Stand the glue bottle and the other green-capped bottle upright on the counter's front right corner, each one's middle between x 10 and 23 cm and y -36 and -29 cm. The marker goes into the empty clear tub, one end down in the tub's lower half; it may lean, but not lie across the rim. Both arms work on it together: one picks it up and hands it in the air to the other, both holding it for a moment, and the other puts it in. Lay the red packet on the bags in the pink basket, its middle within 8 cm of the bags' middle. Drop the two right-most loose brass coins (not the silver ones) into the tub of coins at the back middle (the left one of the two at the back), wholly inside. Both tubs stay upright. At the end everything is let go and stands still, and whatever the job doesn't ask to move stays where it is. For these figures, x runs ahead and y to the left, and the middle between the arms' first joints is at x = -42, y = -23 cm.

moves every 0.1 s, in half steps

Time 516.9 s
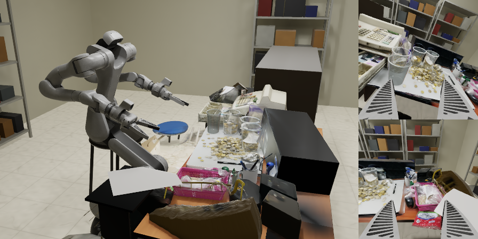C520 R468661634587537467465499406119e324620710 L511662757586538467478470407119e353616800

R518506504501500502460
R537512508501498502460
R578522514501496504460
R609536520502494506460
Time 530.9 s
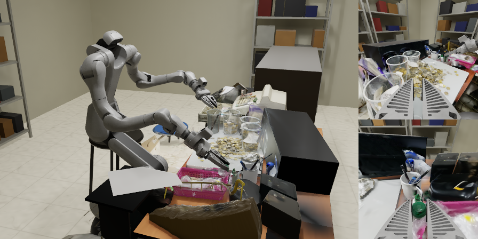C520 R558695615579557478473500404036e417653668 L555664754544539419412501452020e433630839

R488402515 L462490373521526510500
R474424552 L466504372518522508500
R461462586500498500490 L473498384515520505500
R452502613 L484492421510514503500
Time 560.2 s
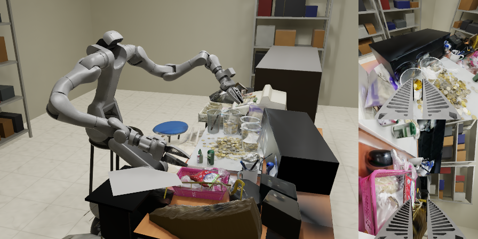C520 R510682601592530473529405492035e353624621 L594651736548562438421500439021e480614823

hold
hold
hold
hold
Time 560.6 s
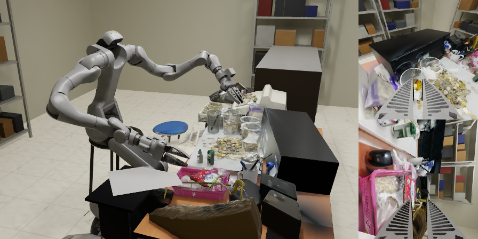C520 R510682601592530473529405492035e353624621 L594651736548561438421500439021e480614823

hold
hold
hold
hold
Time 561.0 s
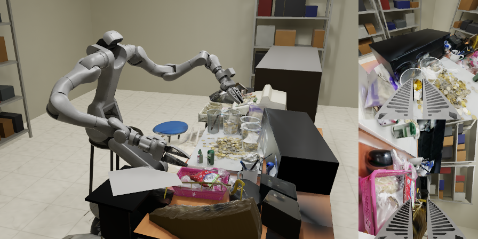C520 R510682601592530473529405492035e353624621 L594651736548561438421500439021e480614823

done
